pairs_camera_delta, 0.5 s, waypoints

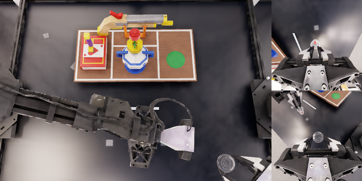R 248 199 576, -48 -31 82, 74 -65 19, 46. L 15 137 628, -3 28 96, -10 95 -28, 14. Camera 693, -1 -27 -96

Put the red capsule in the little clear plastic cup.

R: position x=-46 y=+3 z=+3 rotation rx=-0.6 ry=+0.8 rz=-0.1 grip=-4 | L: position x=-2 y=-19 z=-27 rotation rx=-15.2 ry=+23.3 rz=+13.7 grip=+1
